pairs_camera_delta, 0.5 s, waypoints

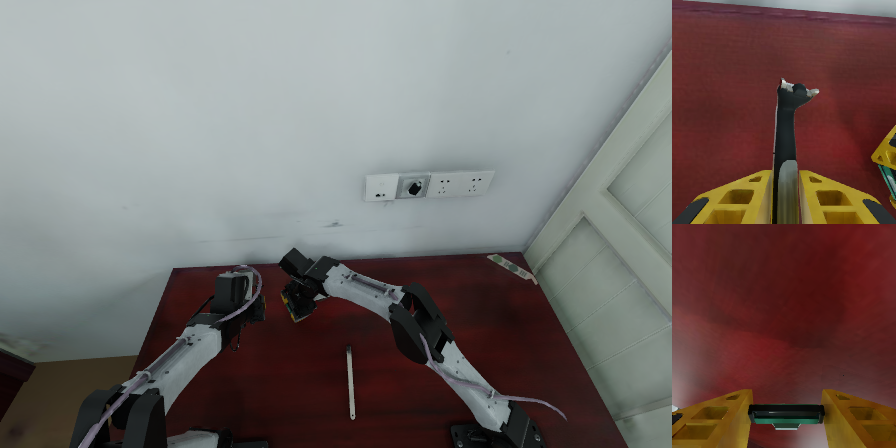R -131 246 872, -44 58 69, 50 79 -35, 37. L -228 221 834, 7 4 100, 99 -14 -6, 13. Camera 846, -3 -68 -73

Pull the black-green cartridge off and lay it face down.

R: position x=+8 y=+7 z=+16 rotation rx=-2.7 ry=+1.9 rz=-2.6 grip=-11 | L: position x=-4 y=+9 z=+13 rotation rx=-0.2 ry=-4.7 rz=+3.5 grip=-13
